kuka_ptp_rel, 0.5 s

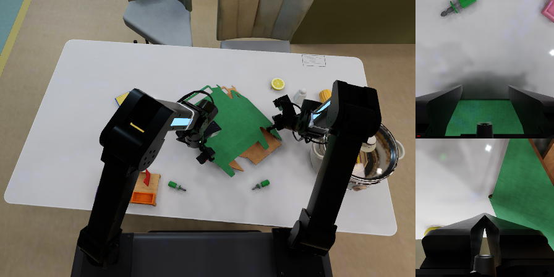R joints -15 143 67 24 -29 -31, 464 -289 28, 60 35 -72, -41 91 10, 0. L joints -35 131 75 -31 0 18, 315 27 90, 1 0 -100, 80 60 1, 70. Camera -3 -4 912, 40 -2 -92, -4 -100 0

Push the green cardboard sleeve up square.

R: PTP_REL {A1 -0.01, A2 0.04, A3 0.11, A4 -0.06, A5 0.00, A6 0.00}
L: PTP_REL {A1 -0.04, A2 -0.02, A3 -0.05, A4 0.05, A5 -0.03, A6 -0.04}
L: GRIP(69.9)
